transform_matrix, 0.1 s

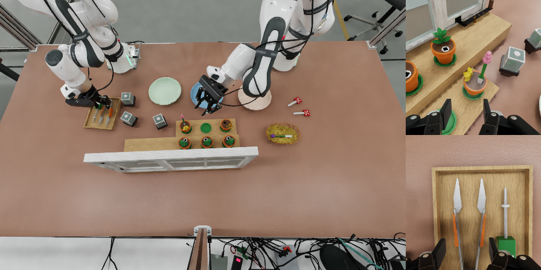R 340 -561 66, 8 -1 -100, -9 -100 0, 62. L 423 -1 168, 39 -58 -72, -74 -66 13, 48. Camera 823 26 935, -33 -2 -94, 0 100 -2
right matrix: 0.993 -0.088 0.078 0.340 -0.088 -0.996 -0.007 -0.561 0.079 0.000 -0.997 0.066; gripper: 0.062
left matrix: 0.545 -0.742 0.391 0.423 -0.483 -0.659 -0.577 -0.001 0.686 0.126 -0.717 0.168; gripper: 0.048

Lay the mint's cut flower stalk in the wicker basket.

right matrix: 0.993 -0.088 0.078 0.340 -0.088 -0.996 -0.007 -0.561 0.078 0.000 -0.997 0.066
left matrix: 0.433 -0.805 0.405 0.437 -0.526 -0.591 -0.612 -0.024 0.732 0.052 -0.680 0.166
